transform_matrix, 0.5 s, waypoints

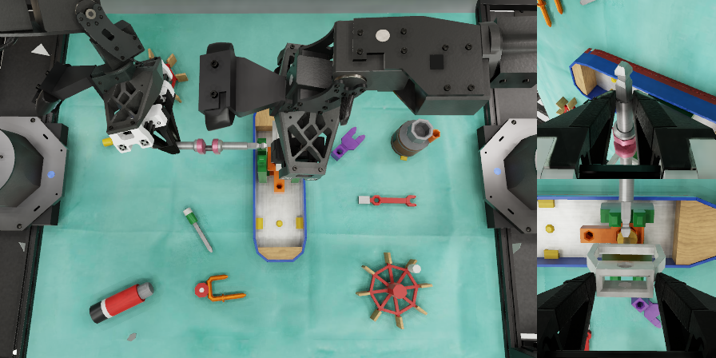R 21 -14 202, -1 24 -97, 100 1 -1, 39. L 23 153 148, -49 -26 -83, 86 1 -51, 11. Camera -133 2 687, 19 1 -98, 1 -100 -1
right matrix: -0.011 1.000 -0.008 0.021 0.971 0.013 0.238 -0.014 0.238 -0.005 -0.971 0.202; gripper: 0.039
left matrix: -0.145 0.860 -0.488 0.023 0.964 0.012 -0.265 0.153 -0.222 -0.509 -0.832 0.148; gripper: 0.011

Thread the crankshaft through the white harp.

right matrix: -0.009 1.000 -0.017 0.023 0.974 0.013 0.228 -0.014 0.228 -0.015 -0.974 0.184; gripper: 0.023
left matrix: -0.146 0.860 -0.489 0.023 0.964 0.013 -0.264 0.131 -0.221 -0.510 -0.831 0.149; gripper: 0.000
